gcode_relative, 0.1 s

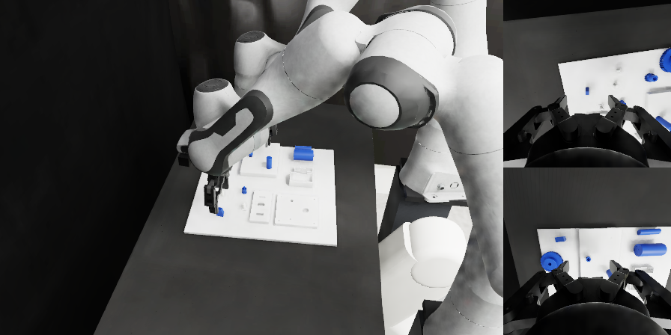R 504 -271 70, 0 0 -100, -100 -3 0, 85. L 549 -28 69, 0 -1 -100, -10 -100 1, 85. Camera 345 798 880, 11 -76 -64, -99 -15 0

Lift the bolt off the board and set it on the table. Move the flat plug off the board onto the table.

G4 P0
